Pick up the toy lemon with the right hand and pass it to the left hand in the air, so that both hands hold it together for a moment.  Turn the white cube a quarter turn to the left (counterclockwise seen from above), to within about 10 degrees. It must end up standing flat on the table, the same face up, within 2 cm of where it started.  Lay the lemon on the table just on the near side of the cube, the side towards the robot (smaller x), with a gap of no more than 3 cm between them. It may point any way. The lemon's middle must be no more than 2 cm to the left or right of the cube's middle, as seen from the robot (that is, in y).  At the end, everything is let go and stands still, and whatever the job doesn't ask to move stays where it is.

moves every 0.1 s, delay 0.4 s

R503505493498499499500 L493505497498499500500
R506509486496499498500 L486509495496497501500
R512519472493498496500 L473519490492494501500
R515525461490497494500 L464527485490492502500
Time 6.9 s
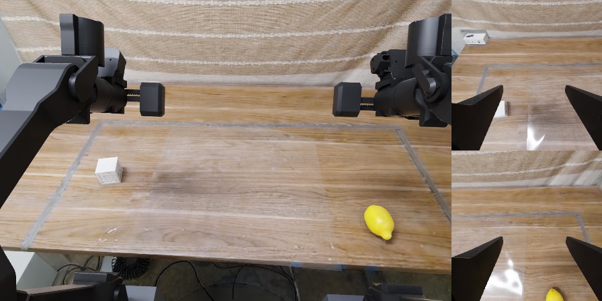C546 R574584370504565576600501494086 L447583374503563577600502495086

R519533452488497494500 L455537484487490501500
R521535450487498495500 L455541485485490499500
R521538450486499497500 L459545488484492497500
R520538450486500498500 L462549491484494496500
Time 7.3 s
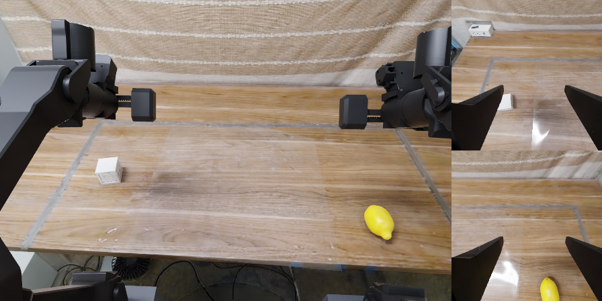C546 R578590359506572569600496496086 L437590370496571571600503503086

R519540452487501501500 L473546497486497496500
R518542454487502503500 L483541501488500496500
R514538464489501504500 L492528504492502497500
R510534473491499504500 L496520504495502497500
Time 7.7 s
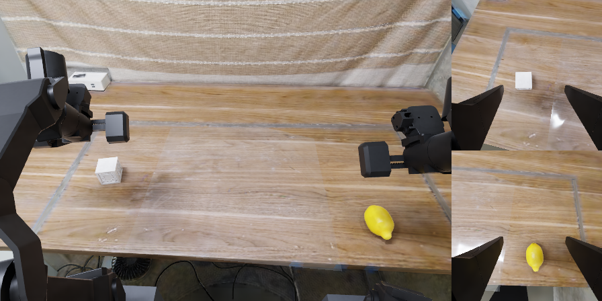C546 R586604339508583555600492498086 L420608366490584553599503514086

R504526485494497504500 L500509503
R502519493496496504500 L500502502
R500509498498497502500
R501503499
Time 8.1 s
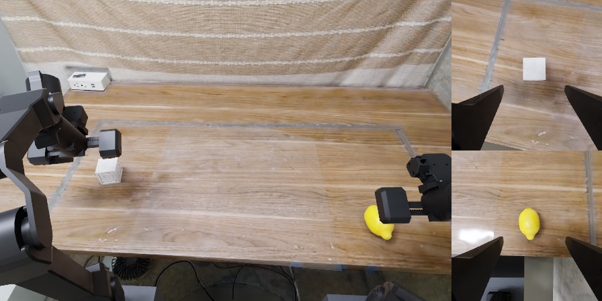C546 R591619323503591541600497498086 L416620366494591541599500513086

hold
hold
hold
hold
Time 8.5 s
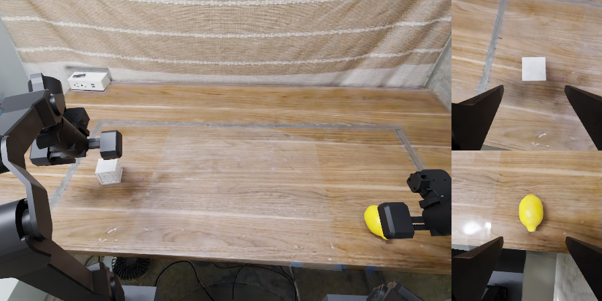C546 R591624321498592538600501502086 L416621367495591541599499513086

R499507508 L500507502
R498514515500499501500 L501514506
R497527524500498500500 L500526511
R497537528500497500500 L500535516500499501500
R496537524 L500538517
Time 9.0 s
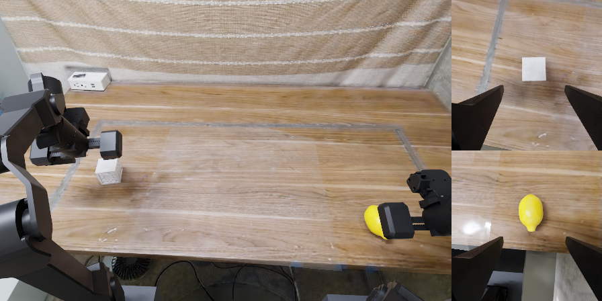C546 R591626323498592538600501502086 L416623367495591541599500512086

R498532519 L499535516
R499522512 L499528513
R500516508 L499524511
R500508503 L499517507
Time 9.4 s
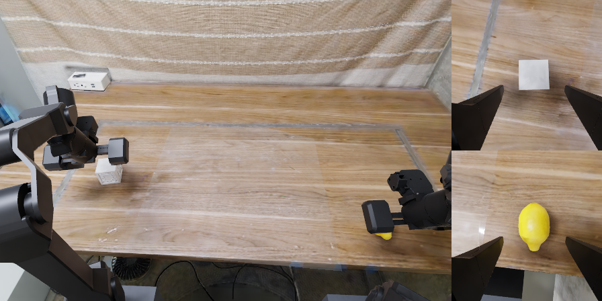C546 R590639333497592538600501505086 L416636373494591541599501513086

R500503501 L499512505
R500500500500500500460 L499505503500499500460
R500500500500500500460 L499501501500499500460
R500500500500500500466 L499500500500499500467
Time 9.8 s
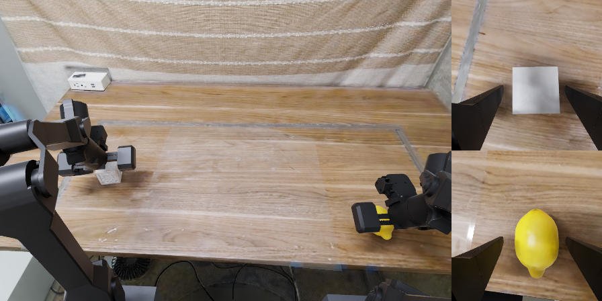C546 R590645336497592538600501505086 L416645377495591541599500512086

R500499500500500500486 L499500500500500500488
R500500500500500500488 L500500500500500500490
R500499500500500500489 L500499500500500500491
R500499500500500500489 L500500500500500500491
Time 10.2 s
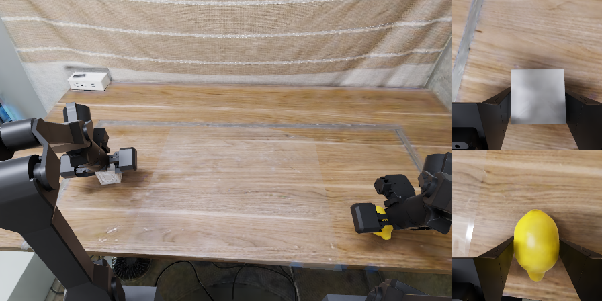C546 R590645335497593538600501505050 L416645378494591541599500513050

R500492500 L500499500500496500490
R499484501 L500499500500491500490
R495469499 L499499500500482500490
R490459497 L499499499500475500490
R485459496 L499498500500471500490
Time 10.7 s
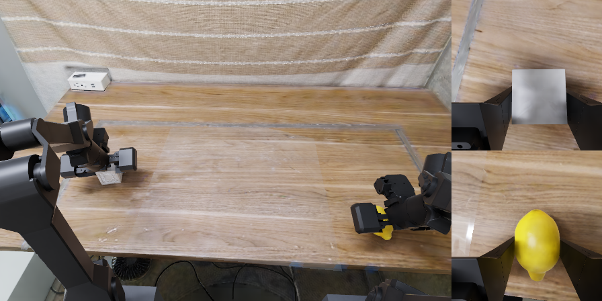C546 R590643335497593538600501505049 L416645378493591541599500517050

R482465496 L499496501501469500490
R484476496 L499497500501469500490
R488484497 L499498500500469500490
R494493498 L499500500500469500490
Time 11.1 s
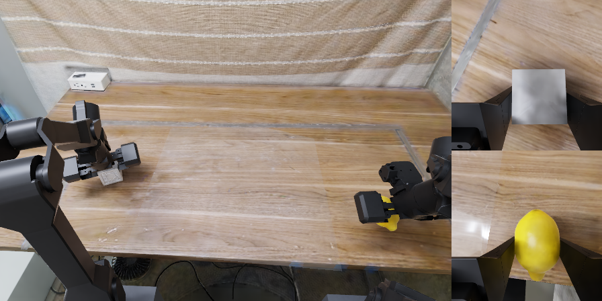C546 R587630335497593538600501505049 L416645377481591537590501544050

R498497499 L500500500500469500490
L500501500500469500490
L500501500500469500490
L500502500500469501490
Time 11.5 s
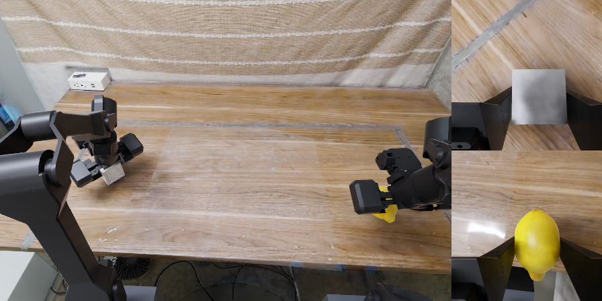C546 R582623334498593538600500505049 L416644377466591525563502577050

L500502500501469501490
L500502499500472500490
L500502499500476500490
L499501499500483500490
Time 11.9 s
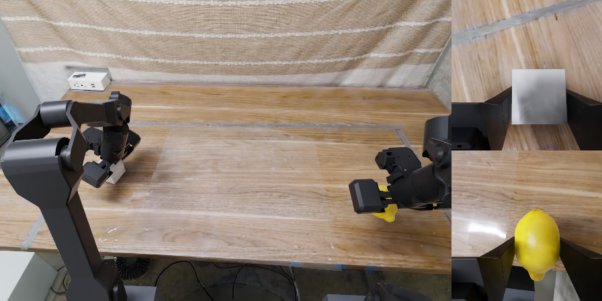C546 R582623334498593538600500505049 L416645377458590508525503597050

L500501499500488500490
L500501500500495500490
L500501500
L500501499500500500523
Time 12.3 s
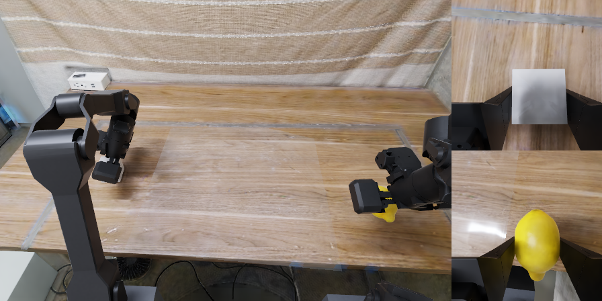C546 R582622334498593538600500505049 L417645377456590494490502599050

L500501499500500500523
L500502499499500500517
hold
hold
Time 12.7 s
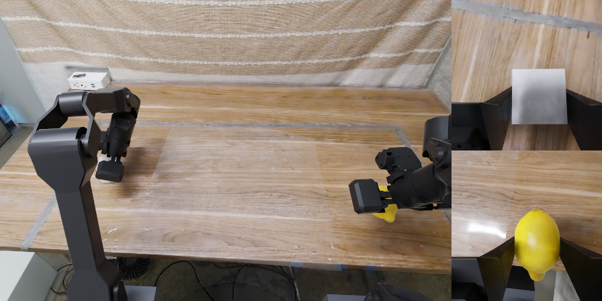C546 R582622334498593538600500505049 L417645377456590493487502599055

hold
hold
L504490500500500500515
L507479501500500500515
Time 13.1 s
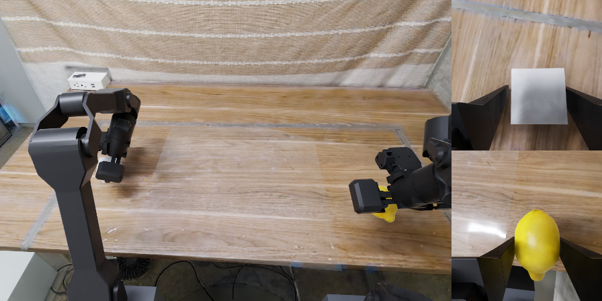C546 R582622334498593538600500505049 L417646377456589492487502599071

L514464503500500500507
L517456503
L515463502
L511475502
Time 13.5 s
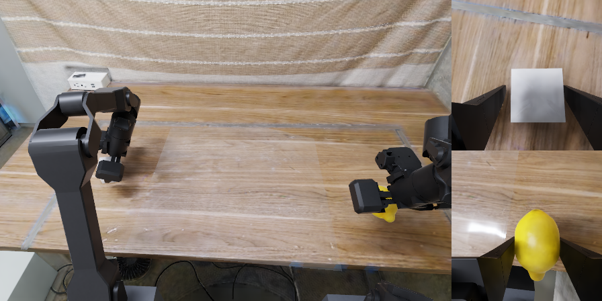C546 R582622334498593538600500505049 L418642378456589492487502599088

L505489502
L503496500
L501500500
hold
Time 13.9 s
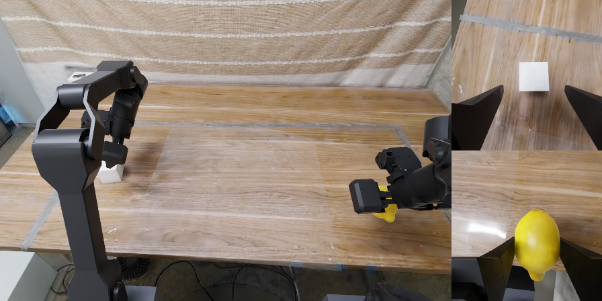C546 R582622334498593538600500505049 L424628379456589492487502599086

hold
R495496502503496499490 L502496500499504498500
R490492503505492497490 L503493500498508495500
R479485506511483494490 L508484498497518492500
R471482508515477493490 L513478496496525490500
R464479510518473492490 L518474493496531489500
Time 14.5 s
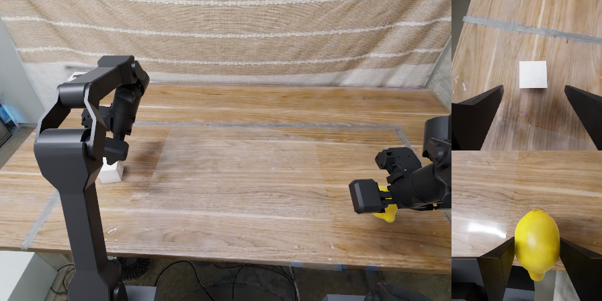C546 R581622334498592538600500506049 L425627379456590492488503599086

R460479510519471492490 L520474490497533489500
R457480511520470492490 L522473489499534490500
R457482512521471493490 L523474488499534490500
R455484512522472494490 L523476487500534492500
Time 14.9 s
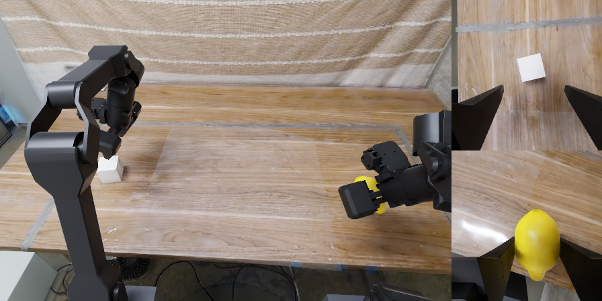C546 R571616337493584553594487533049 L429619377467595499520508598086

R453485512522472494490 L524476487502534492500
R450486512523473495490 L524477486503535494500
R449487512523475496490 L524477486504535495500
R448490512524476497490 L525479486505535495500
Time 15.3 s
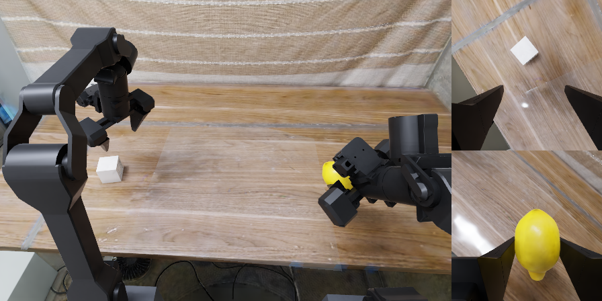C546 R552608343472565570568461563049 L438607371485598510567503574086

R447491512524477498490 L525479486506535495500
R445493513525479499490 L525479486507535496500
R444493513525481500490 L525480486508535497500
R443494513526483501490 L525482487509534498500
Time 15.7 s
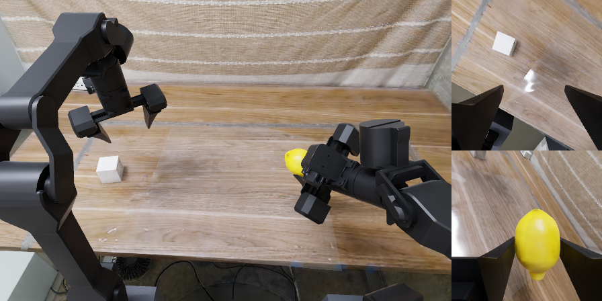C546 R531604349449544574541437566049 L447598366501598519594493533086

R443495514526484501490 L524483487510534499500
R442496513526486502490 L524485487512534499500
R442498513525488503490 L524486488512534499500
R450500511522491504490 L523489490513534499500
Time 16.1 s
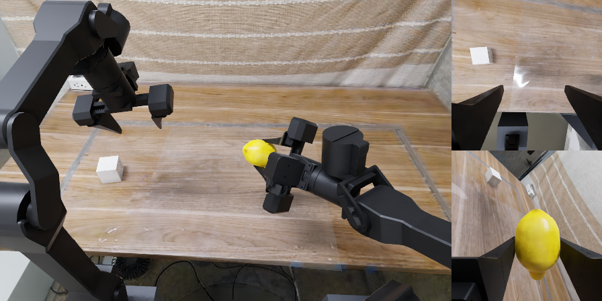C546 R509602356430519569525416549049 L456590360517595526598487485086

R458499510519493504490 L522491491514533499500
R471500507513495503490 L518497494514529500500
R479499505509497502490 L515501497513524500500
R490500503504499501490 L509503500509516500500
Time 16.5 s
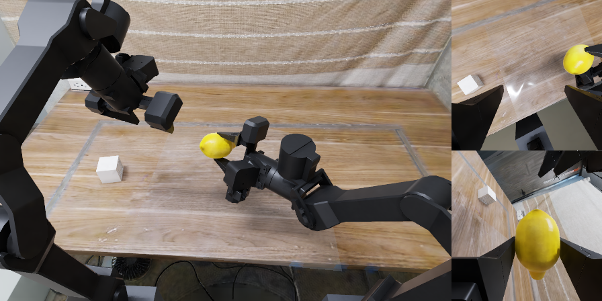C546 R489602361420498560522406525049 L464586357530591529583490445086

R497501501 L505502501507511500500
L502501501504505500500
hold
hold
